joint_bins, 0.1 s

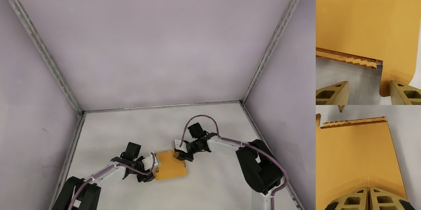R joints 24 115 71 -21 -42 -57, 349 -32 53, 1 73 -68, 100 -1 0, 0. L joints -23 95 47 -19 28 43, 282 99 48, 14 -58 -80, -96 -29 4, 40. Camera -41 63 884, 68 -2 -73, -7 -100 -3

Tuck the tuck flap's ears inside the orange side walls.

128 128 128 128 128 128 0 129 129 125 134 131 128 109
